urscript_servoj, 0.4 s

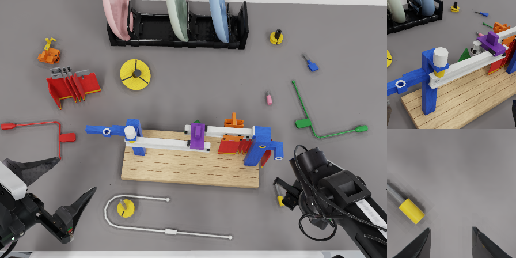R joints 18 59 39 -59 6 54, 169 -272 66, 16 -10 -98, -57 -82 -1, 29. L joints -10 23 47 -48 30 6, 169 188 274, 70 -60 -38, -61 -78 11, 85. Camera -5 9 853, 42 -4 -91, 0 -100 4
servoj([0.3224, 1.0295, 0.6725, -1.0370, 0.1023, 0.9428]) # right
rq_move(168) # right
servoj([-0.1663, 0.3934, 0.8123, -0.8292, 0.5293, 0.1100]) # left
rq_move(1) # left

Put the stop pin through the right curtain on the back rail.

servoj([0.3484, 0.9094, 0.5975, -0.9733, 0.0912, 0.6994]) # right
rq_move(167) # right
rq_move(0) # left
